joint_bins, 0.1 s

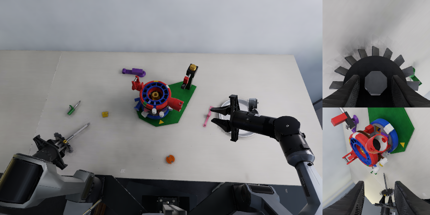R joints -8 66 -40 62 57 25, 253 -155 244, 41 71 -57, -67 -19 -71, 35. L joints 78 86 -20 -63 36 3, 153 471 66, 56 6 -82, 62 64 46, 37. Camera -17 24 871, 42 2 -91, 5 -100 0

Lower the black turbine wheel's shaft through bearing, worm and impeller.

128 128 128 128 128 128 91 128 128 128 128 128 128 90
